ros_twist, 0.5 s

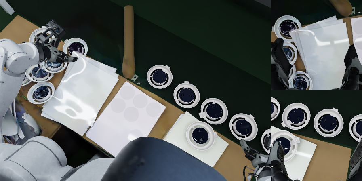R 456 -353 240, 78 20 -59, 25 -97 -1, 121. L 359 524 314, 65 -11 -75, -16 -99 0, 98. Camera 163 51 1064, 26 16 -95, 53 -85 0

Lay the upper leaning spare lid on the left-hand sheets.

right_twist: {linear: {x: 0.000, y: 0.000, z: 0.000}, angular: {x: 0.00, y: 0.00, z: 0.00}}
right_gripper: {position: 0.121}
left_twist: {linear: {x: 0.002, y: 0.038, z: -0.037}, angular: {x: 0.02, y: 0.10, z: 0.09}}
left_gripper: {position: 0.097}
